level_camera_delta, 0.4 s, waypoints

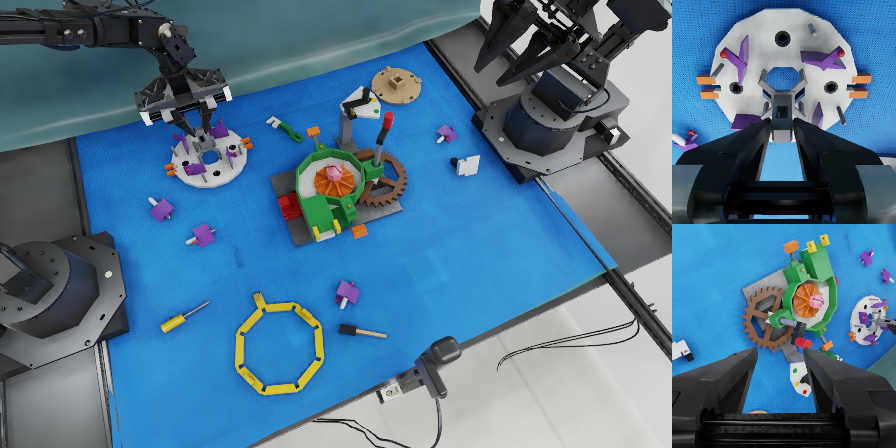R 222 348 415, -50 81 -30, -86 -51 7, 36. L -249 558 488, 0 100 -1, 90 1 43, 16. Camera 646, 2 89 46, 100 -2 0

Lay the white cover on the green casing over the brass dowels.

R500500500500500500501 L502478501501500499484
